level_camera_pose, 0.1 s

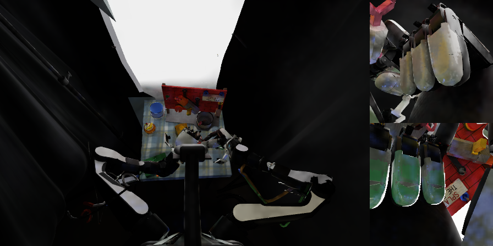R 89 928 386, -94 13 33, -34 -56 -76, 31, tips 49 107 69, 59 57 79, 27 85 -5, 45 78 -12, 57 81 -32. L 39 926 420, 68 63 38, 49 -77 41, 22, tips 37 -97 72, 40 -52 78, 18 -76 6, 34 -76 -8, 48 -75 -21. Camera 1076, -1 88 47, 100 1 0
R522732347406513533466444424031t500500500i500500500m500500500r500500500l500500500 L510732355568563538549423541022t500500500i500500500m500500500r500500500l500500500

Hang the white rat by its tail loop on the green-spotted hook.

R528732345407517533463448423044t500501500i500499500 L503731361559567545560426531000
